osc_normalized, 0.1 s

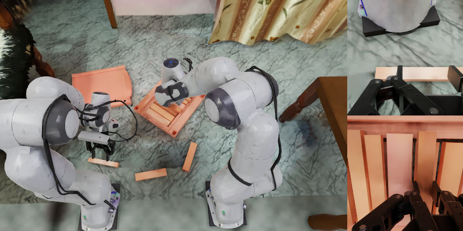R 488 -43 58, -1 1 -100, -81 59 1, 23. L 177 311 56, -65 13 -75, 20 98 -1, 69. Camera -129 -30 1114, 46 -3 -89, -3 -100 2

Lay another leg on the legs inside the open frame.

[-0.003, 0.001, 0.003, 0.000, 0.000, 0.000, 1.00, 0.000, 0.000, 0.000, 0.000, 0.000, 0.000, -0.58]
